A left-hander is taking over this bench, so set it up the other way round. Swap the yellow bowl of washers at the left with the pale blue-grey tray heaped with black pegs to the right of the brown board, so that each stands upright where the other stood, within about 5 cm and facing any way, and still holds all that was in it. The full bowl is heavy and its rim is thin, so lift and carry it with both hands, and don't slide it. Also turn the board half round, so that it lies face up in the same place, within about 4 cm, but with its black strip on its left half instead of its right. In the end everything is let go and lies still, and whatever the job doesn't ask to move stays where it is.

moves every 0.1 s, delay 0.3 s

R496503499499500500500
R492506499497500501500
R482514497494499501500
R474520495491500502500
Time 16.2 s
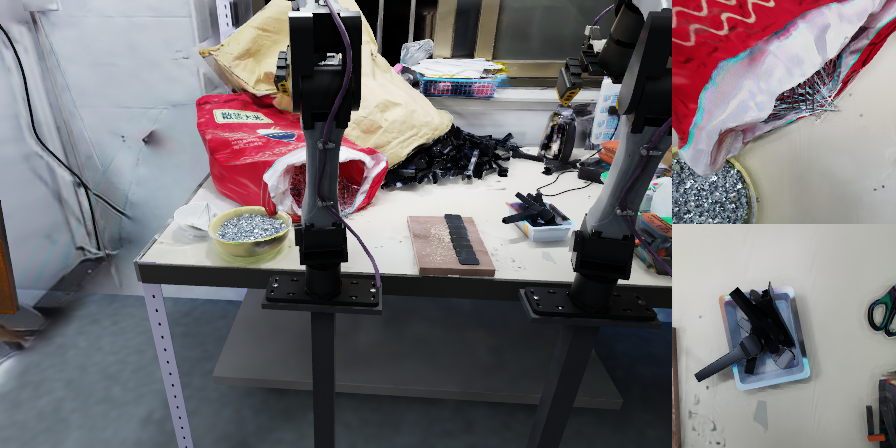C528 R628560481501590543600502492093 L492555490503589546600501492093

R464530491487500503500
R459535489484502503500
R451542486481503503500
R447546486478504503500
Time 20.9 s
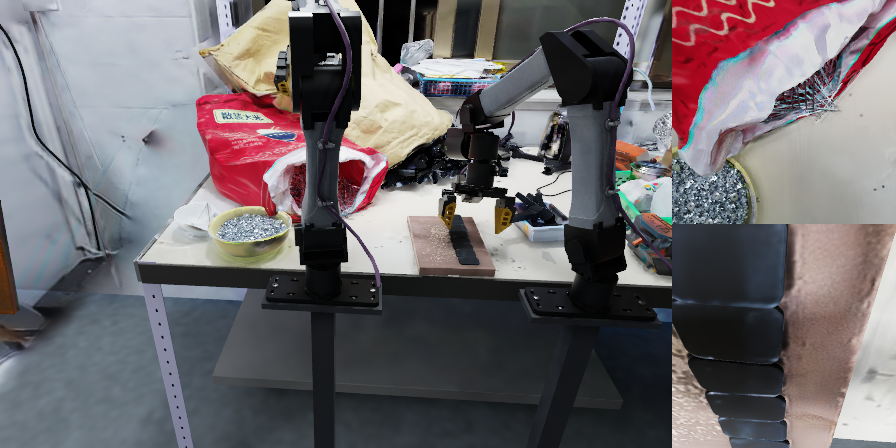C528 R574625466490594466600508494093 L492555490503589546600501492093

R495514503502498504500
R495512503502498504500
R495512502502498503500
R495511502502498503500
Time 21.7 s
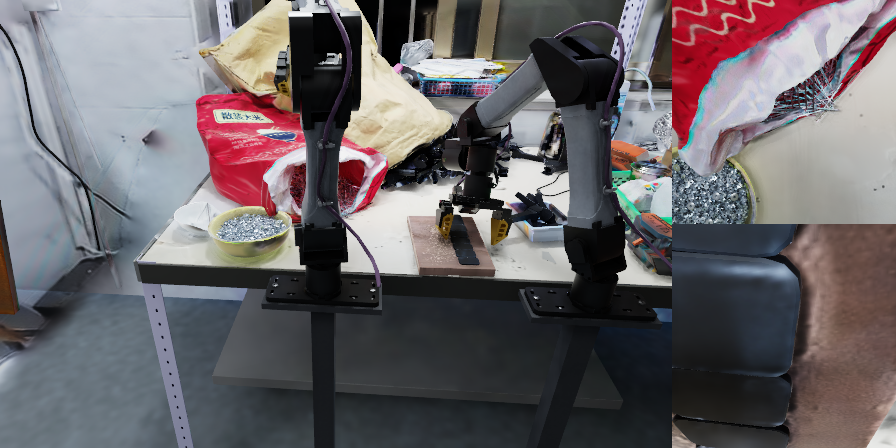C528 R573631465489593466599510495093 L492555490503589546600501492093

R498508503502498502500
R498508503502498502500
R499508503502498501500
R499507503
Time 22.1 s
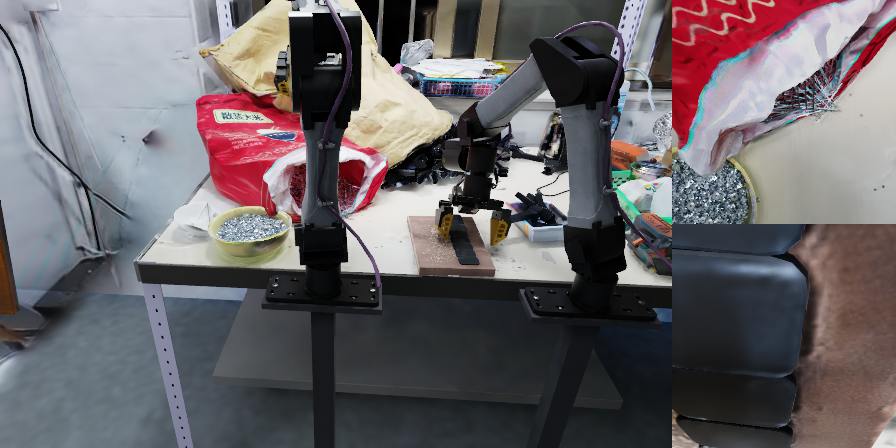C528 R573631465488593465599511495093 L492555490503589546600501492093

R499507503
R499507503502498501491
R499507503502498501491
R501506502502499500486
R502506502502499499490
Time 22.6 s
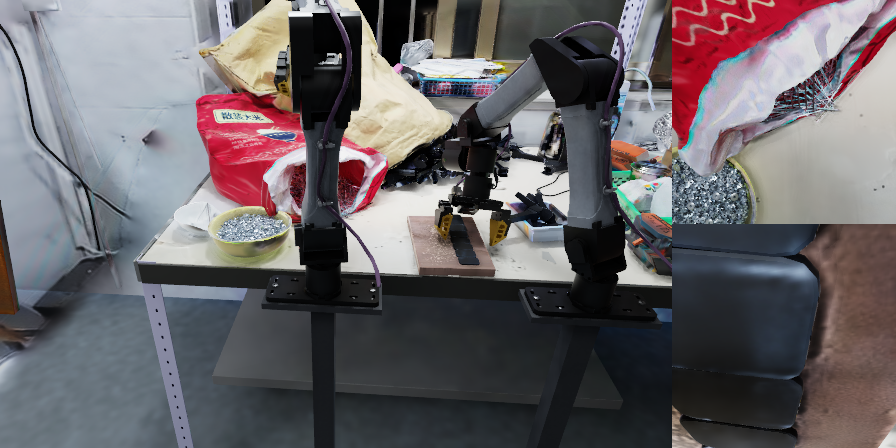C528 R572631465487593466599512495089 L492555490503589546600501492093

R504505502501499498486
R504505502502499498490
R503505502502500497460
R505504503502500497460
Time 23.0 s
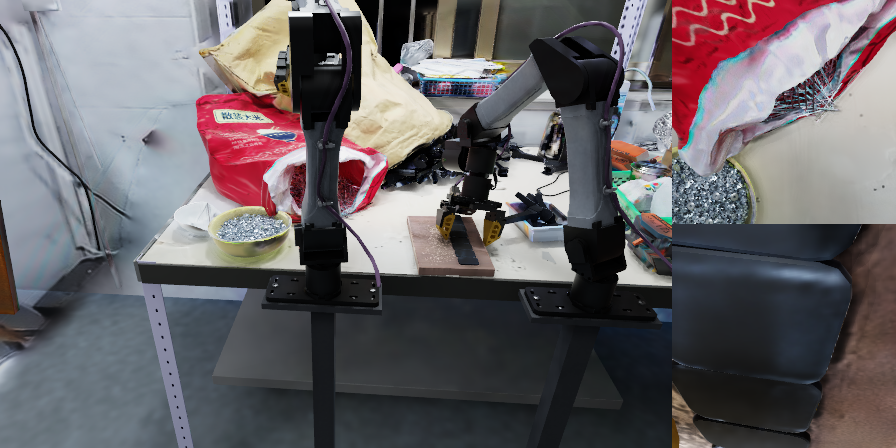C528 R571631465485592465599515496073 L492555490503589546600501492093

R504504503502500497460
R504504503502500497460
R504504503502500497490
R504501503502500497490
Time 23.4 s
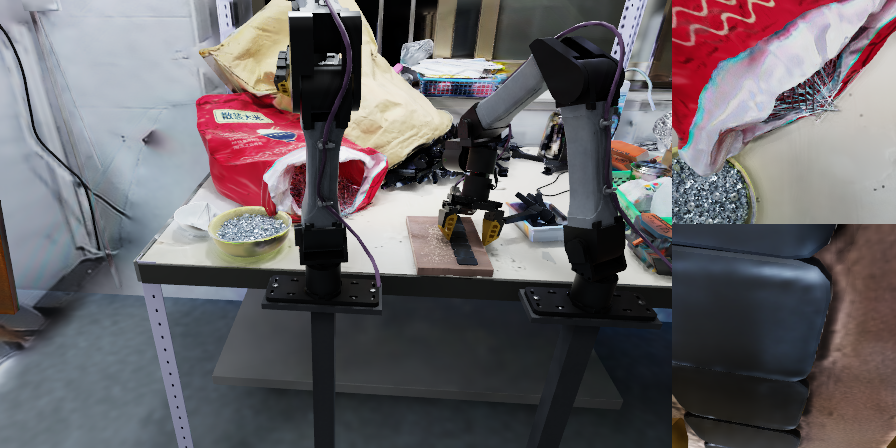C528 R571631465484592465599515496070 L492555490503589546600501492093

R504498503502500497490
R504491503502500497490
R504483503502500497490
R504476502502500497490
R504468502502500497490
R504466502502500497490
R504464502
R504466502
R503467502
R501468502
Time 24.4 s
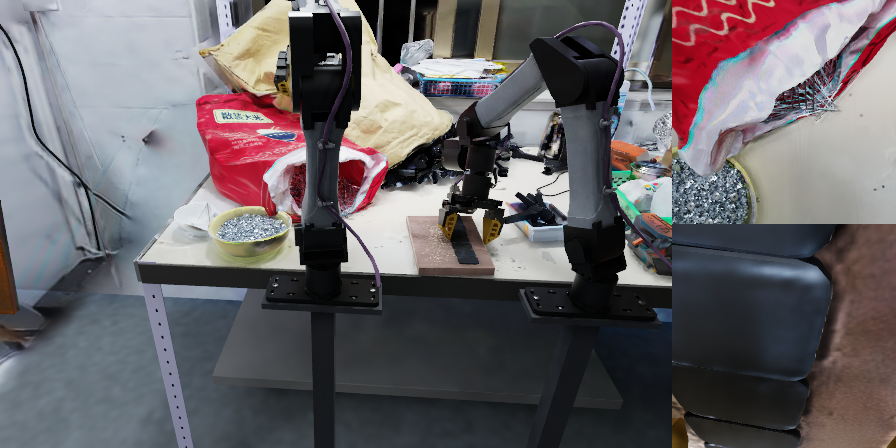C528 R572630465488593465599512497070 L492555490503589546600501492093

R501468502
R501468502
R501468502
R499470501502501502490
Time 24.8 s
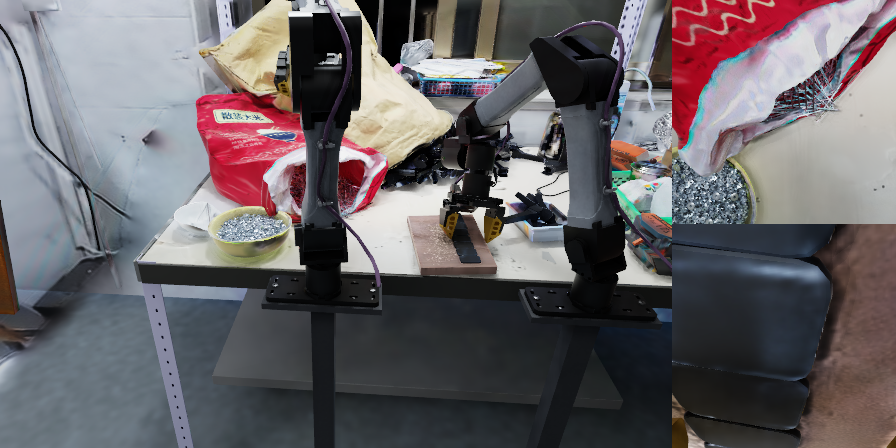C528 R572630465489593465599511498070 L492555490503589546600501492093

R496473498501501504490
R495478494499501505490
R496486492497501504490
R497494491496501504490
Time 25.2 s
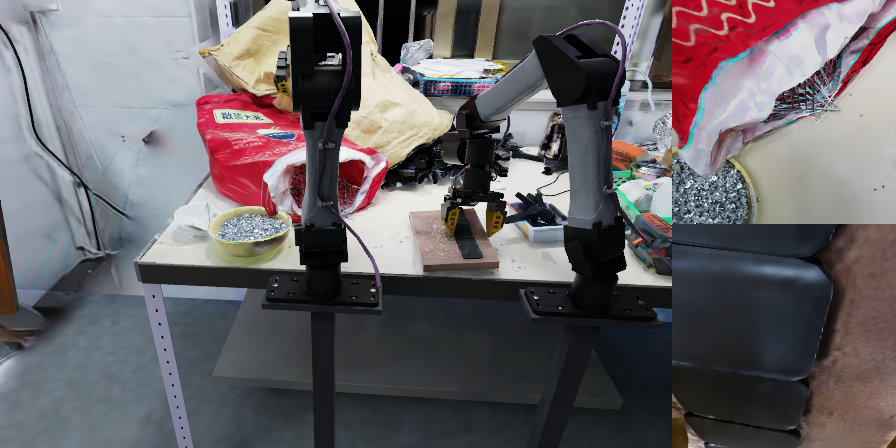C528 R573626468492595469600508498070 L492555490503589546600501492093

R496499494496501503490
R496500498498501503490
R496501500
R497501501
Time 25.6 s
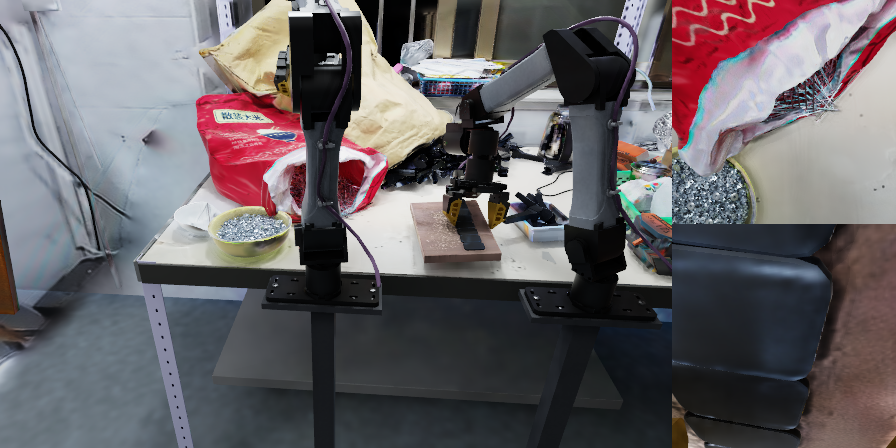C528 R573622466490594467600509497070 L492555490503589546600501492093

R499502502
R499502502
R500502502
R500502502
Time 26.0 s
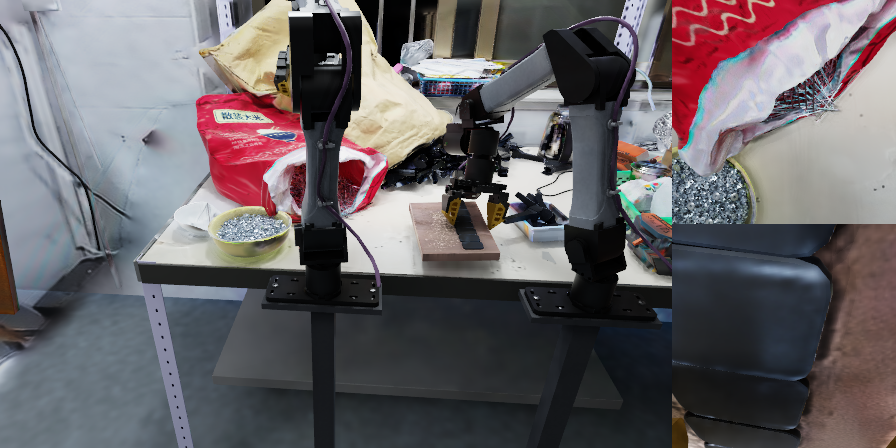C528 R573621465489593466599511497070 L492555490503589546600501492093

R499502503501497500490
R498502503501495500490
R496502506501488500490
R494502508501482500490
R493503510500474499490
R492507508499468497490
R494509505497462495490
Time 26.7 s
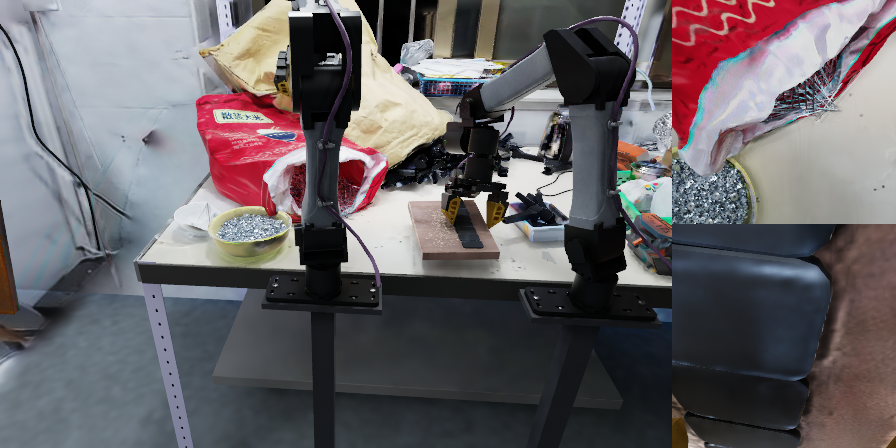C528 R571620467488594468599514502070 L492555490503589546600501492093

R495509504497460493490
R496507503497458493490
R497507503498457492490
R498506502497457492490
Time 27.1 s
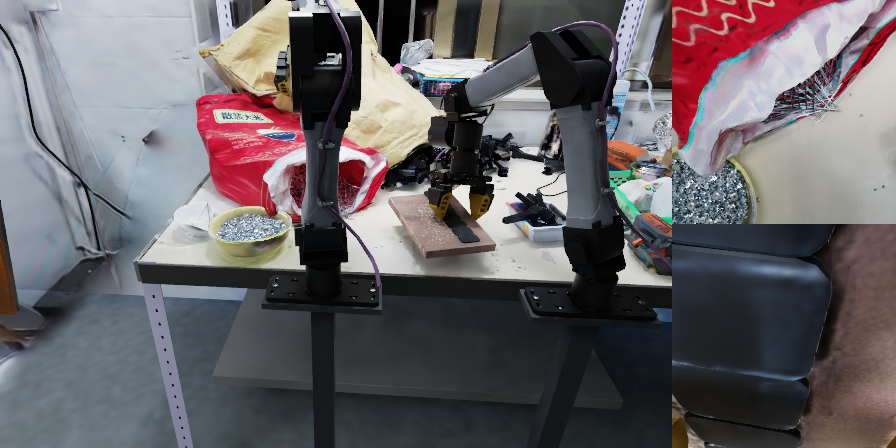C528 R565620472495595468594516531070 L492555490503589546600501492093

R500506502497457490490
R502507501497457489490
R504507501497457489490
R507506500497457488490
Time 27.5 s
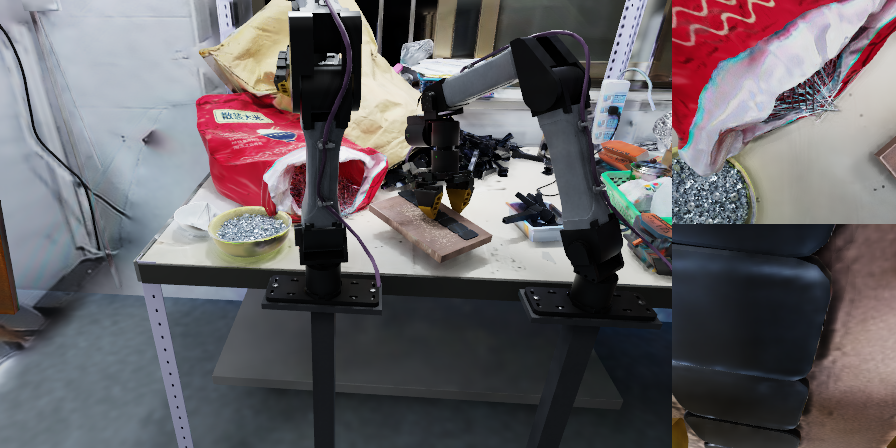C528 R559620476505596472575515564070 L492555490503589546600501492093

R508506501497456487490
R509505501498456486490
R509505501499456486490
R509505500499456486490
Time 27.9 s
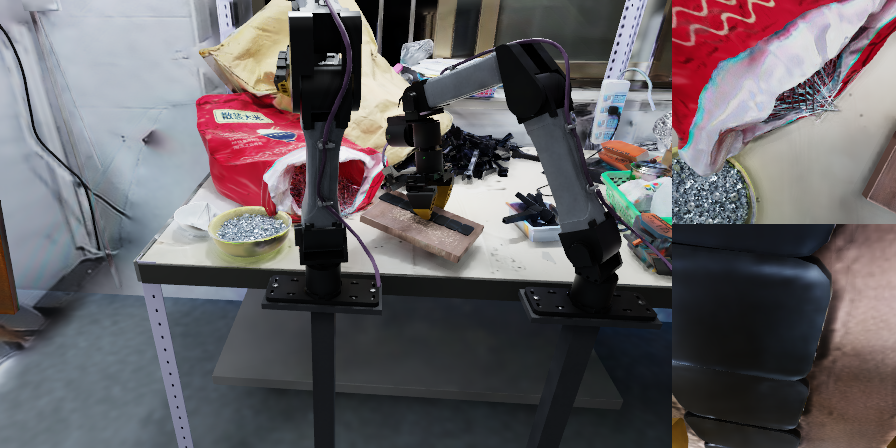C528 R554620478514597478546513588070 L492555490503589546600501492093

R509506501500456485490
R508506502501455485490
R507506504503455486490
R506507506504455486490
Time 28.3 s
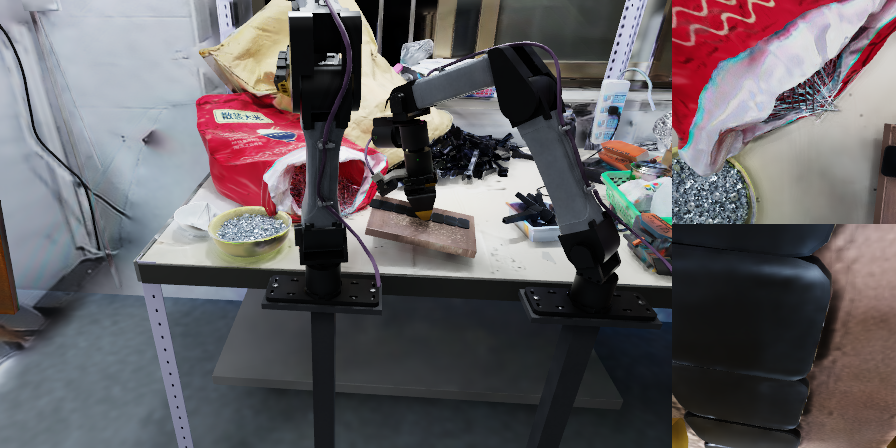C528 R550620477521597487509512599070 L492555490503589546600501492093

R506507507505456487490
R508506505506456487490
R511504504507456487490
R514500505509455487490
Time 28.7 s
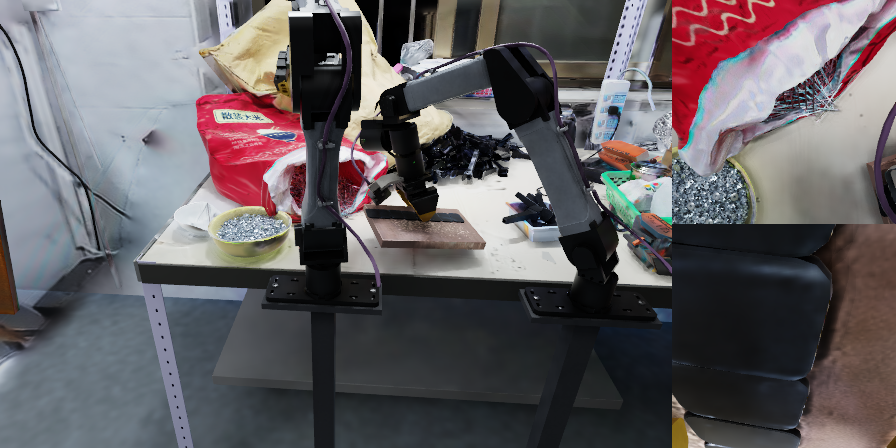C528 R546621476523597496471511595070 L492555490503589546600501492093

R514492507511455489490
R516487510513455491490
R517486512514455492490
R520490514515457491490
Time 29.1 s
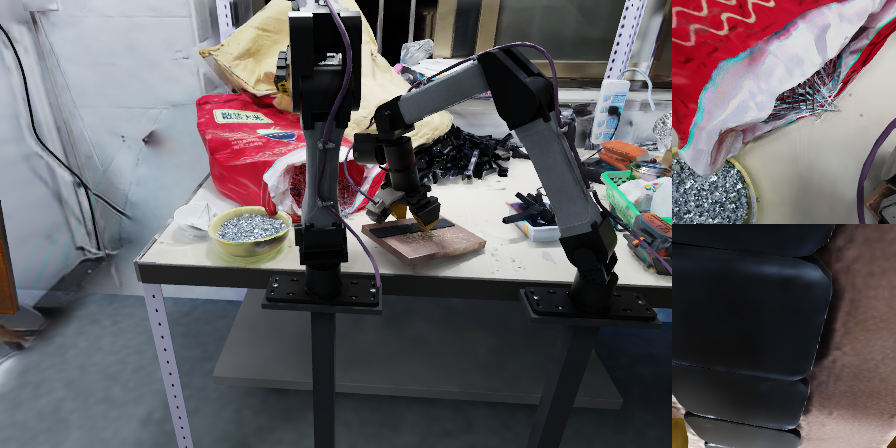C528 R545626473524597503437514577070 L492555490503589546600501492093

R521494515516458491490
R519499517516464491490
R516501518517468491490
R510505522517476493490
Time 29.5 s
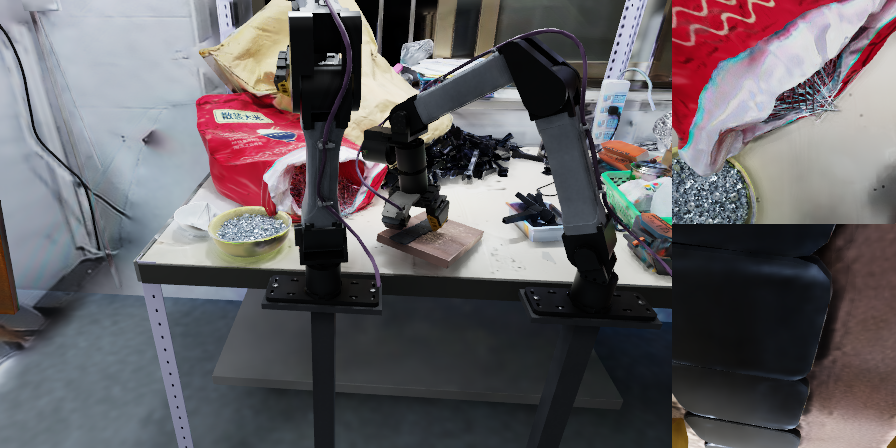C528 R548625470517598512412509547070 L492555490503589546600501492093

R506509524517482494490
R503512525517488495490
R501513524516492496490
R500512523515495497490
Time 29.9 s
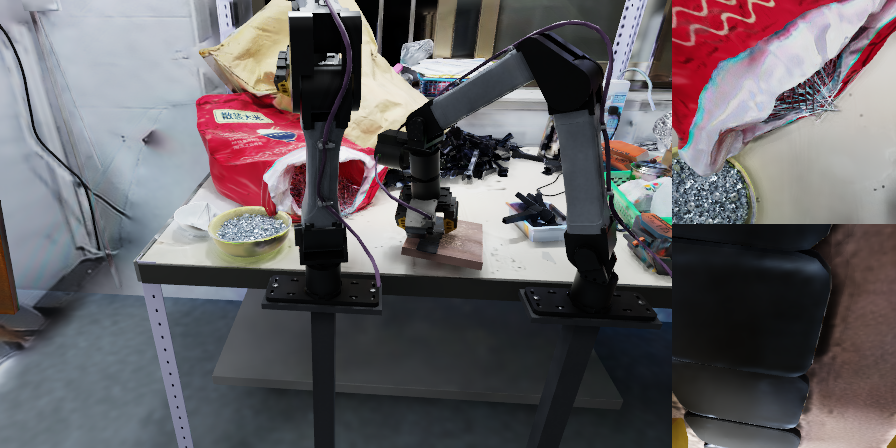C528 R552627468515597517404511524071 L492555490503589546600501492093

R499512522514496497490
R500511521514497497490
R501511520513497496490
R502510519513498496490
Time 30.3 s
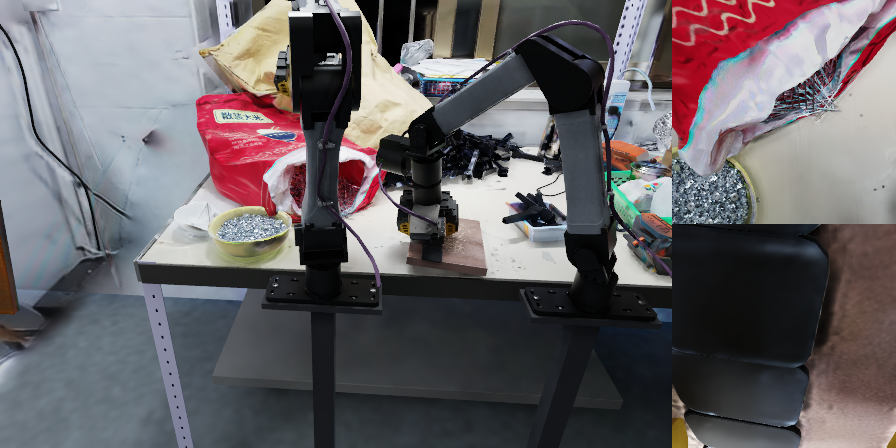C528 R552629469514597520403510520070 L492555490503589546600501492093

R502509519513498495490
R503509518512498495490
R503509518512498495490
R503508518512498495490
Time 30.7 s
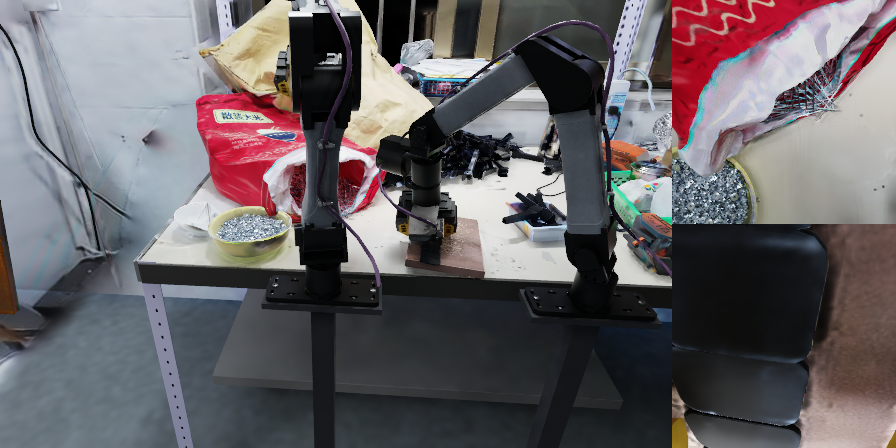C528 R551629470513597521402508520070 L492555490503589546600501492093

R504508517511499495490
R503506518511500496490
R501505518510501497490
R499504517509502499490
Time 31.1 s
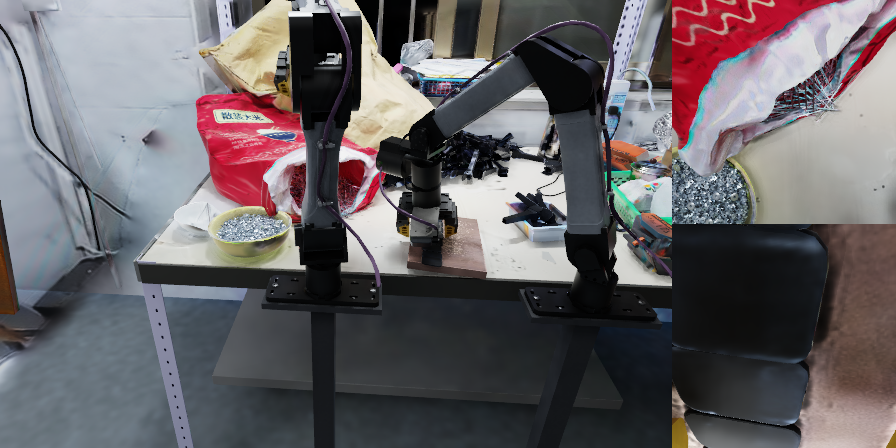C528 R552630470514596523402511517070 L492555490503589546600501492093

R497502515508502501490
R496501514508502501490
R496501514508502501490
R498500509508502501514
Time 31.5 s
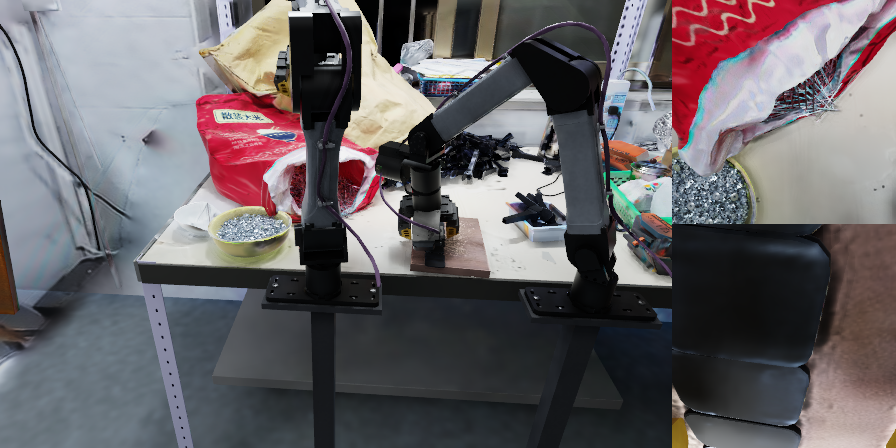C528 R553631470517595525402513516070 L492555490503589546600501492093

R500499503507502501500
R500498503507502502500
R503497497502503501491
R504497494
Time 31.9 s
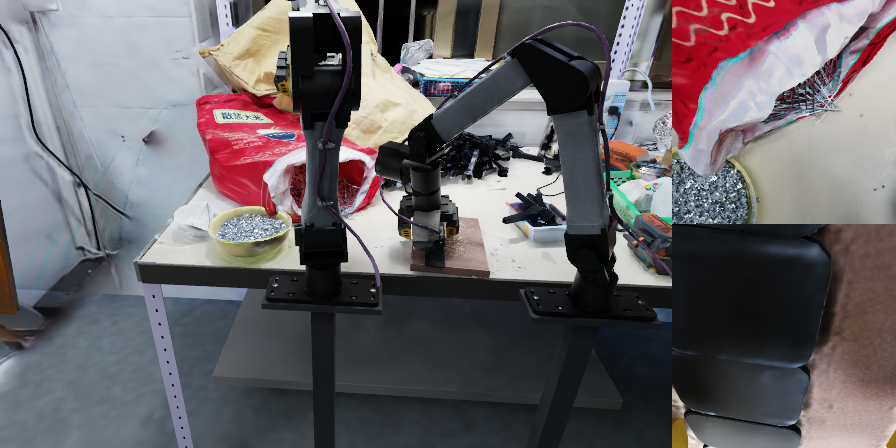C528 R552631473516594530402512516083 L492555490503589546600501492093

R503496493498503501500
R501493491498503502505
R500490490498503502505
R502481490497508503500
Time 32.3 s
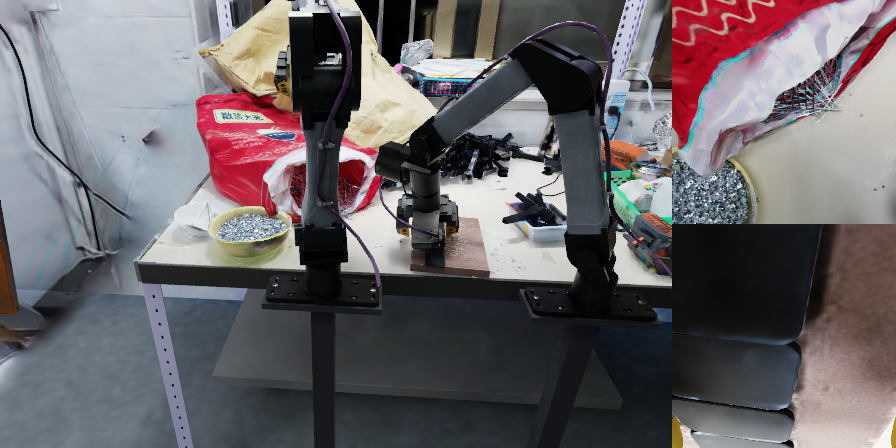C528 R553631474517593533402512517075 L492555490503589546600501492093

R504472491496512504500
R508459493495521507500
R513449496494529509500
R521446497492537511500
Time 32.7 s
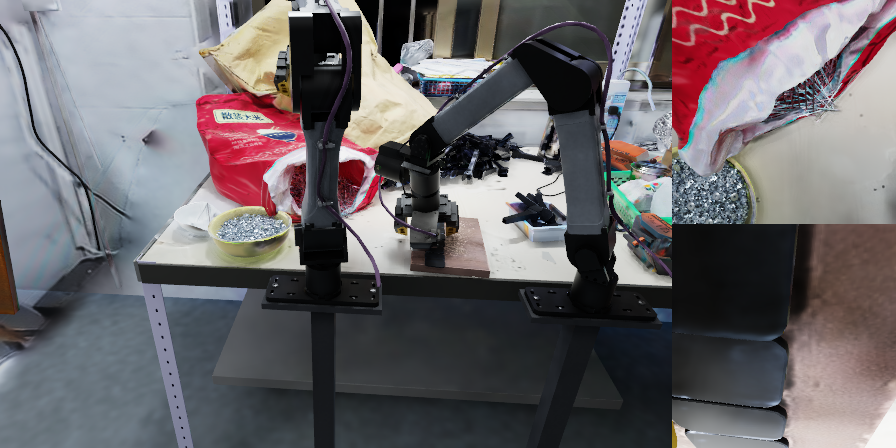C528 R552630474517593534403510520079 L492555490503589546600501492093

R528449496490542511500
R533456491490545511492
R534461487491546512492
R534466484493546513490
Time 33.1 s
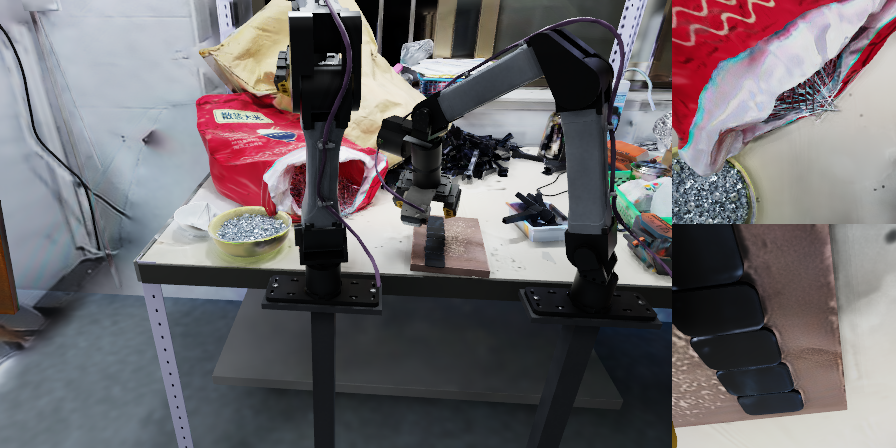C528 R553617480515594531412498548079 L492555490503589546600501492093

R534468484495546514494
R532470485497546515491
R531472486499546515494
R531475486499546515491
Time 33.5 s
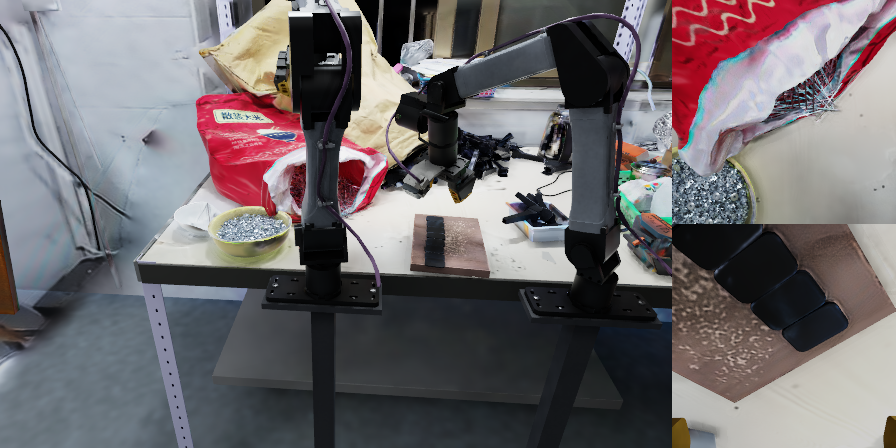C528 R562609483515596524441489580066 L492555490503589546600501492093

R532478484498547515494
R533482484498547514492
R533485484499546513495
R533488485502546511493
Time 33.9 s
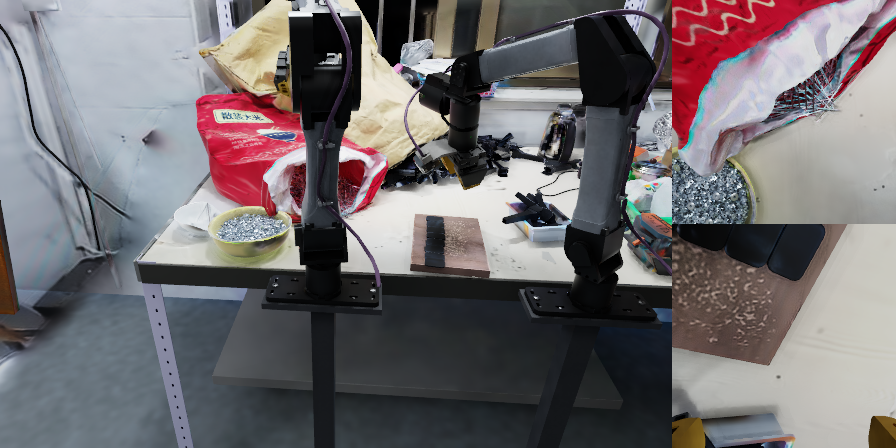C528 R571602487511596526482476596055 L492555490503589546600501492093

R533491486504546510495
R534492489506547507494
R535493493509547505500
R537493497511548503494
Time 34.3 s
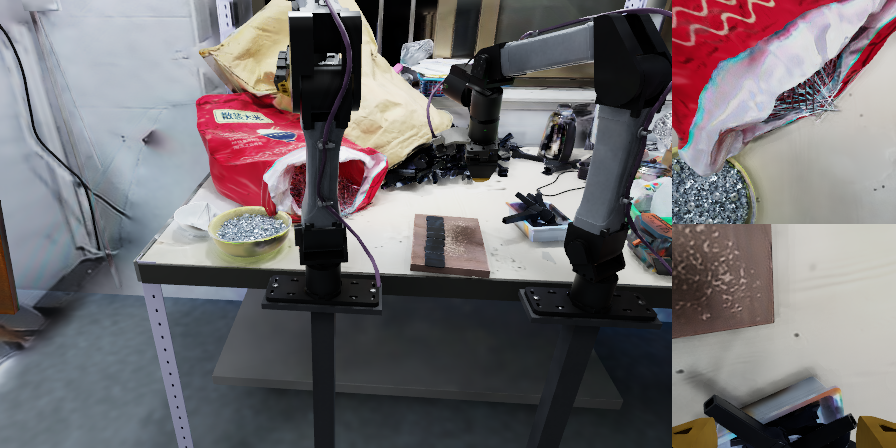C528 R581600487512596526526472592046 L492555490503589546600501492093

R538492499513548503500
R538491501514549502494
R538490502515549502500
R535491501515545501495
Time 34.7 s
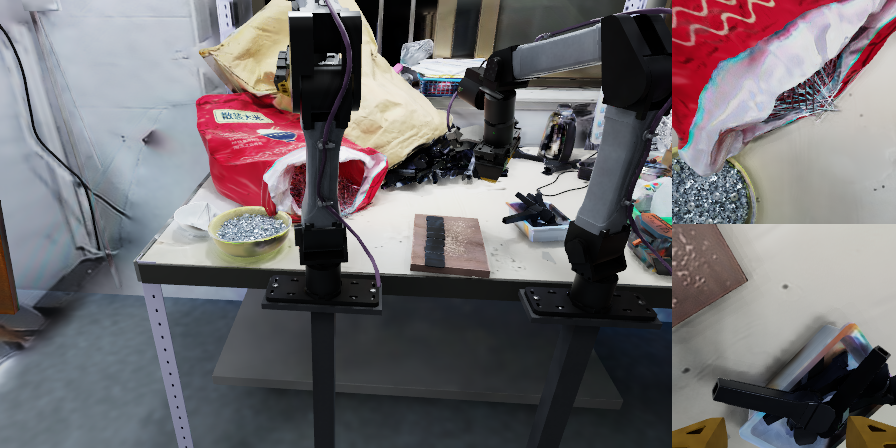C528 R592601488521594526563466570038 L492555490503589546600501492093

R533492500513541501500
R525494498510533501500
R520495496507526501500
R512496495504517500500
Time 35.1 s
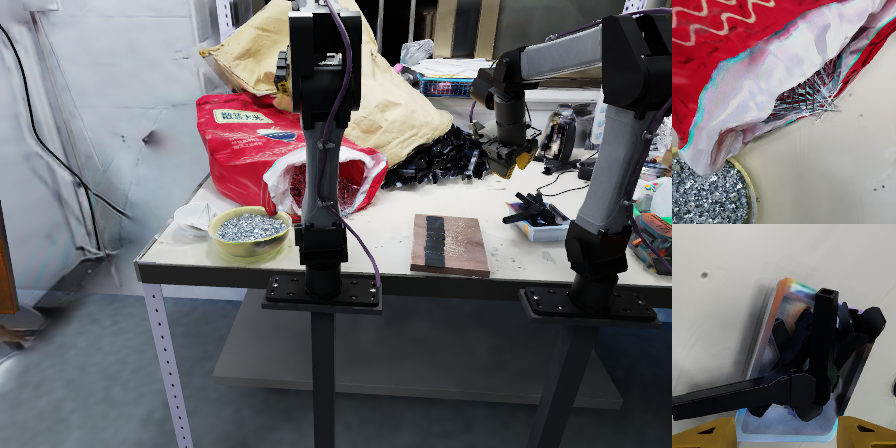C528 R603600491532591527585460534032 L492555490503589546600501492093

R507497495502511500500
R505497494500507500500
R504498494500505500500
R504498494499505500500
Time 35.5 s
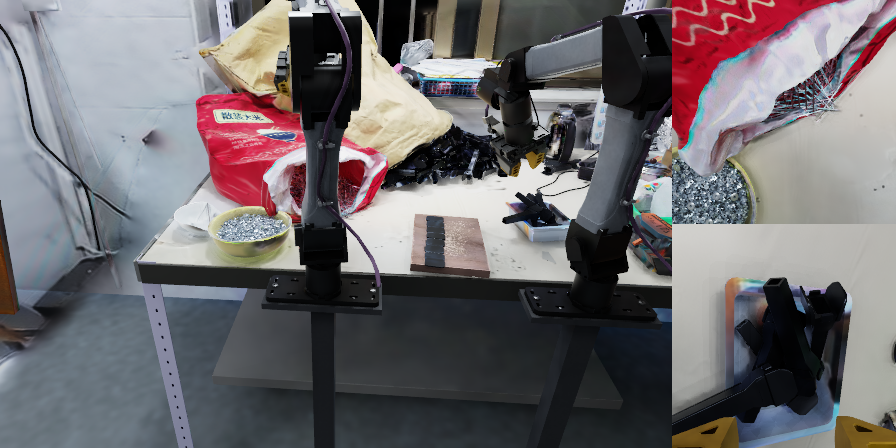C528 R607599492536589527590459515032 L492555490503589546600501492093

R504498494499505499500
R504498494499504499500
R503498495
R502498495
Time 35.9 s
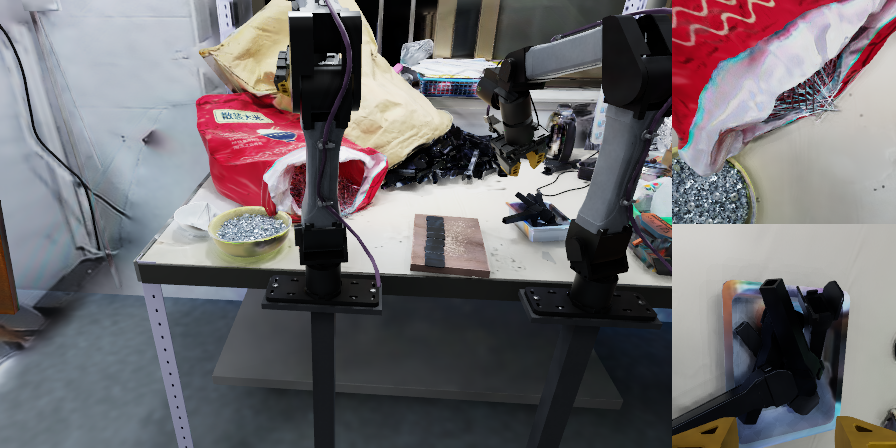C528 R607599492537589527590459512032 L492555490503589546600501492093

R502498495
R501498497
R501498499
R500498500
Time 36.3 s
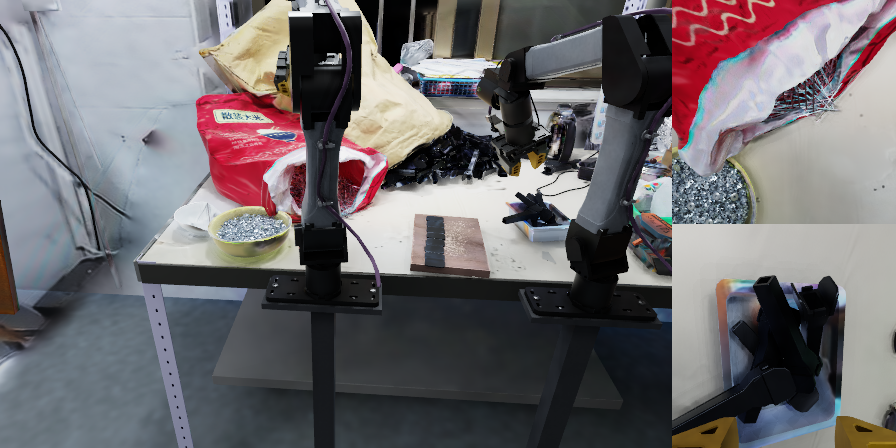C528 R607599491538589526590459510032 L492555490503589546600501492093

R500498501
R499498502
R499498502
R499498501
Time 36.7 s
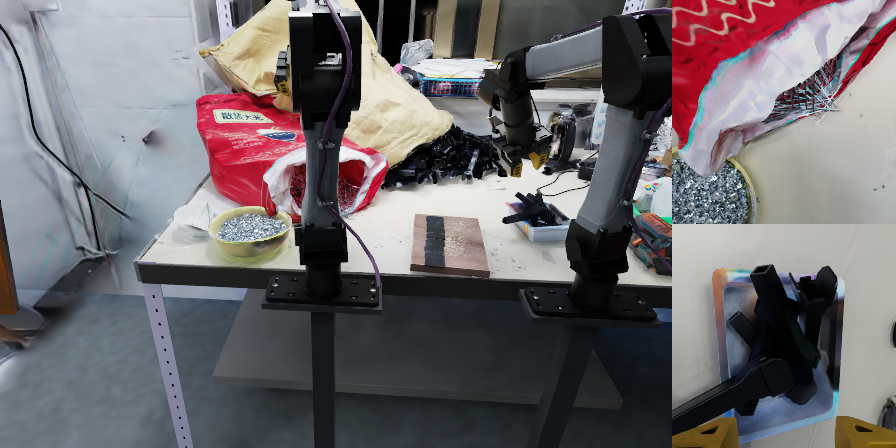C528 R608599490538589525590458511032 L492555490503589546600501492093

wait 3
R500504502
R500508503
R500520507
R500532510
R500546512
R500551513
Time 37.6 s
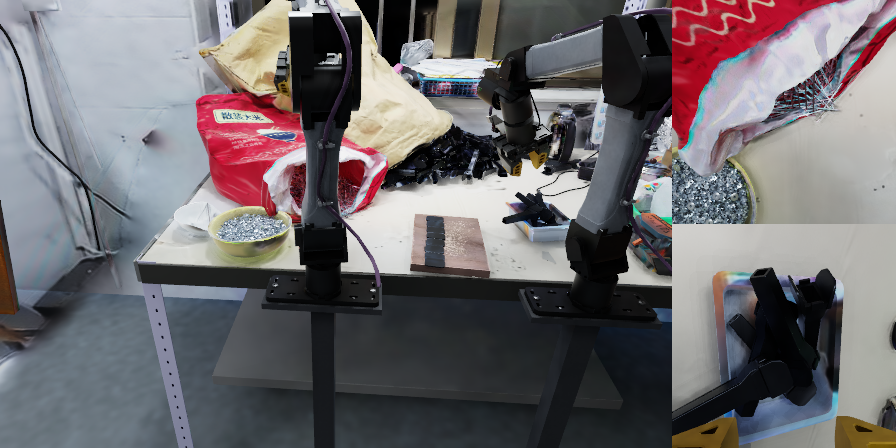C528 R608599491538589526590458510032 L492555490503589546600501492093

R499540513
R498534513503499501500
R497530511503499501500
R498531508
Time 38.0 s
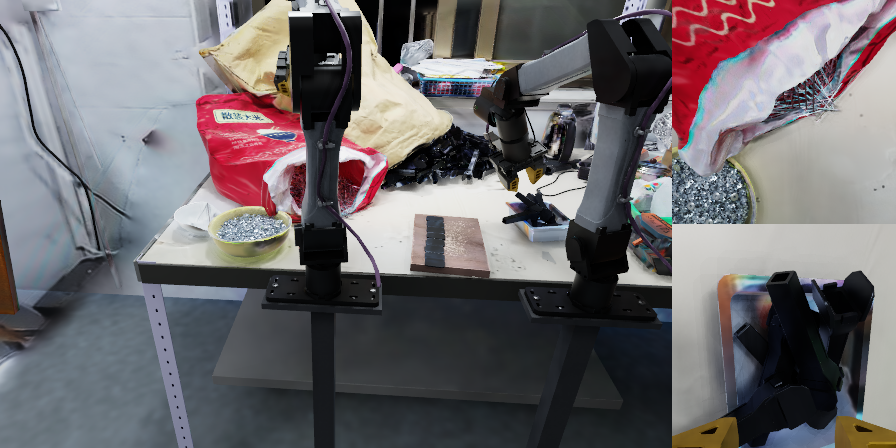C528 R608611492539589522590458511032 L492555490503589546600501492093

R499528505
R499524504
R499521503
R499521502
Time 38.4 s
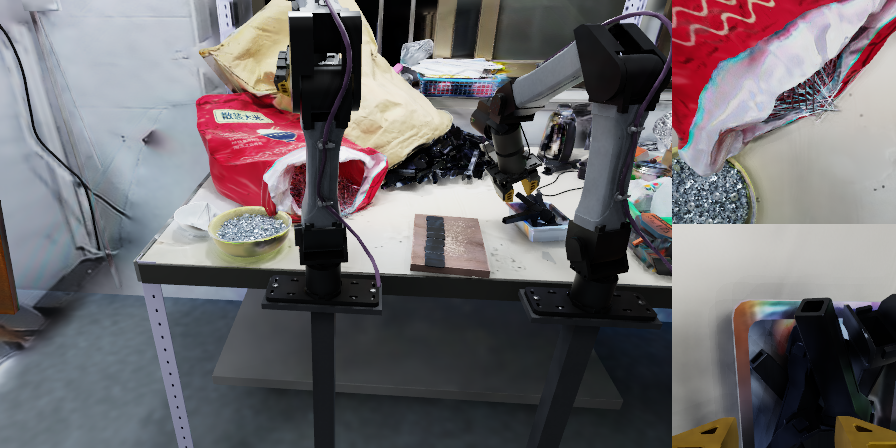C528 R608617494539589524590458510032 L492555490503589546600501492093

R499521501
R499520500
R499519500
R499519499
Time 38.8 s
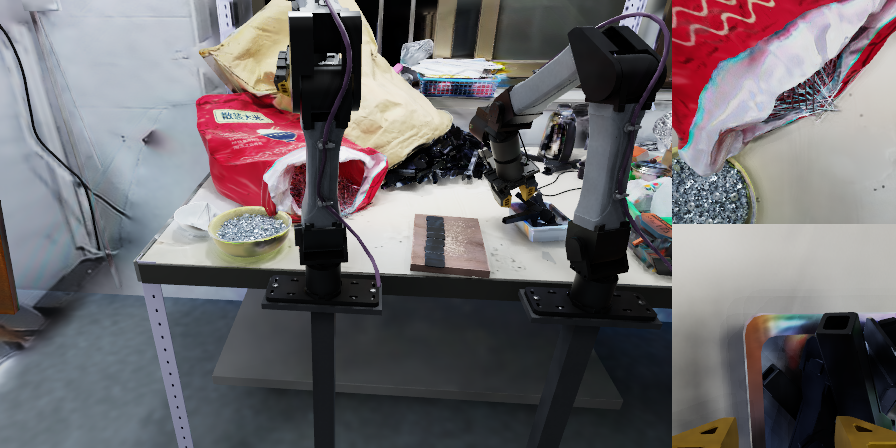C528 R608620495539589525590458510032 L492555490503589546600501492093

R499517499
R499514499
R499512499
R499512498
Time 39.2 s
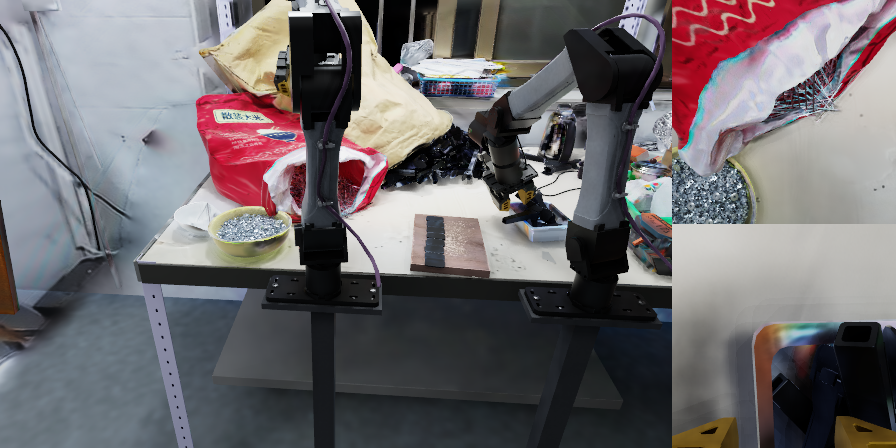C528 R607623496538589525590458510032 L492555490503589546600501492093

R500512498
R500512498
R499510498
R499505500
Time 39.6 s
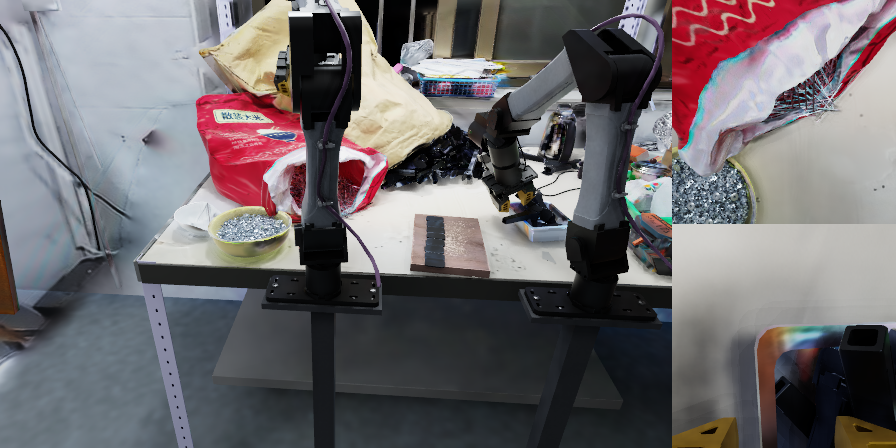C528 R607623496538589525590458509032 L492555490503589546600501492093

hold
hold
hold
hold
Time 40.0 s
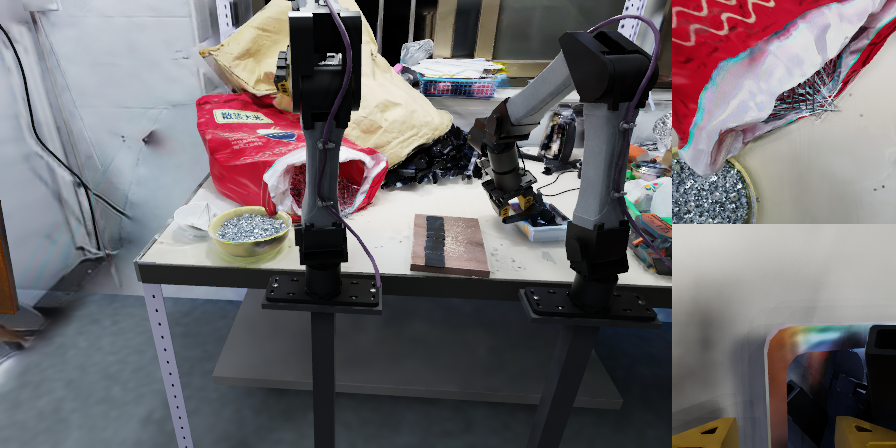C528 R608626495538589525590458510032 L492555490503589546600501492093

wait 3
R500501498500500500495
R500502497500500500495
R499502498500500500490
R499500500501500501490
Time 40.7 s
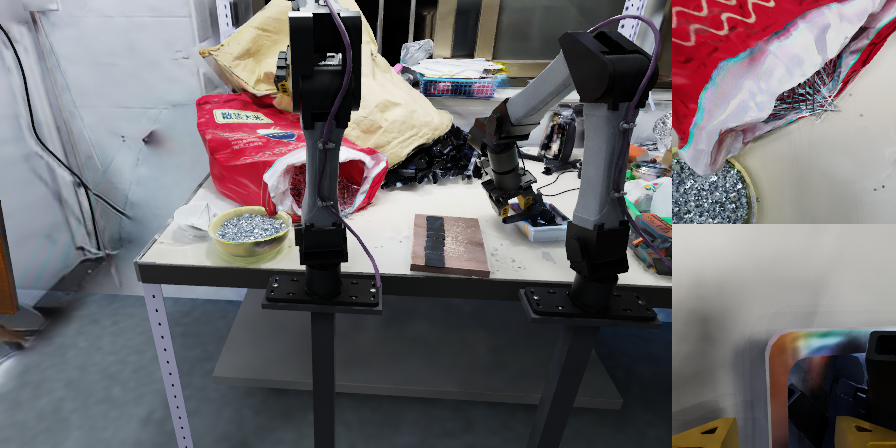C528 R608626495538589525590458510030 L492555490503589546600501492093

R499499502501500501490
R499499501501500501490
R498498502501500501492
R498498502
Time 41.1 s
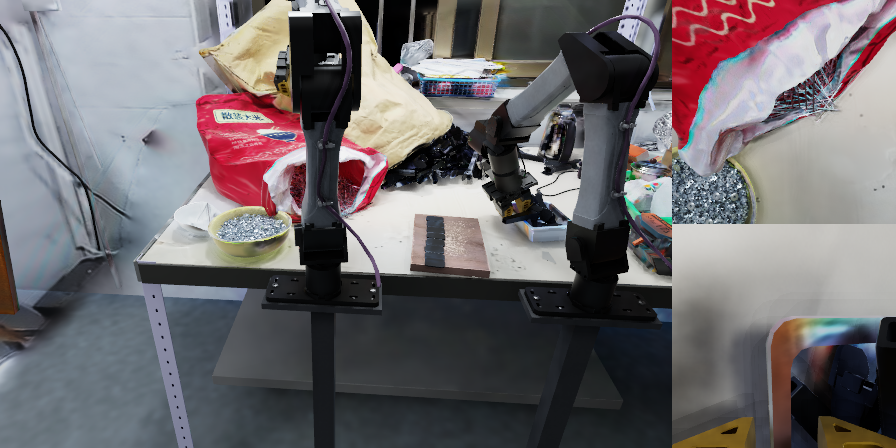C528 R608627494539589524590458511016 L492555490503589546600501492093

R499498501
R499499501
R499499501
R499499501
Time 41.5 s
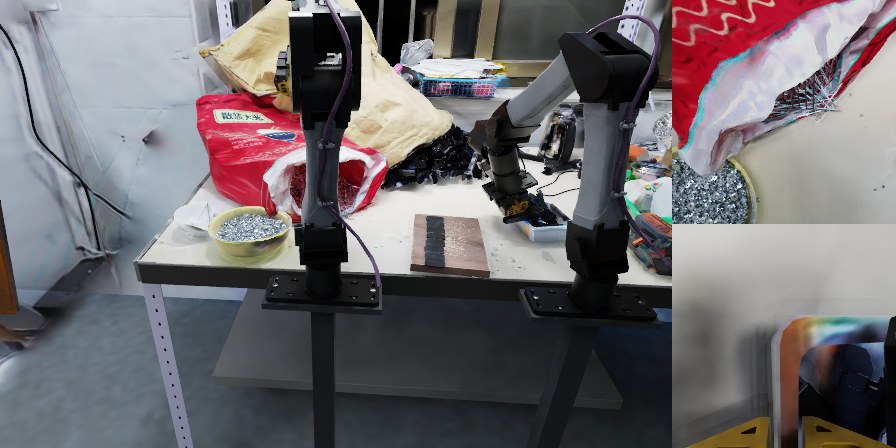C528 R608627494539589524590458511007 L492555490503589546600501492093

R499499501
R499499501
R499499501
R499499501
R499496501501500500495
R499493500501500500495
R499484500500500500495
R500476500500500500495
R500468501501500500495
